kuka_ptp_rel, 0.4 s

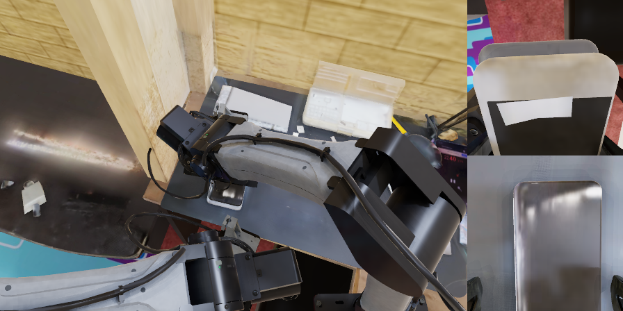R joints 50 108 71 -41 20 61, 285 24 41, 37 -8 -92, -22 -98 0, 94. L joints -80 74 49 -65 0 -56, 35 38 85, 0 0 -100, -41 -91 0, 60. Camera 0 15 703, 42 -1 -91, -2 -100 0

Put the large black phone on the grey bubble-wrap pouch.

R: PTP_REL {A1 0.10, A2 0.56, A3 -0.74, A4 1.29, A5 0.10, A6 0.31}
R: GRIP(93.5)
L: GRIP(19.6)
